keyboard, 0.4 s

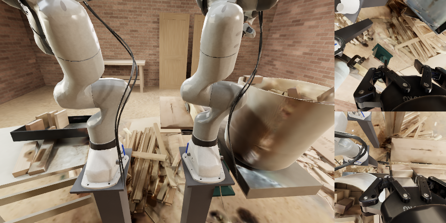R 310 107 874, -40 91 -4, -13 -1 99, 52. L -391 254 832, 38 92 11, -70 21 68, 74. Camera 533, 1 45 89, 100 -3 0

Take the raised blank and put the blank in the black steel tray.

R> a109 f14 w20 k1 e1 j7 x41 L> d92 r46 w20 i8 e13 l6
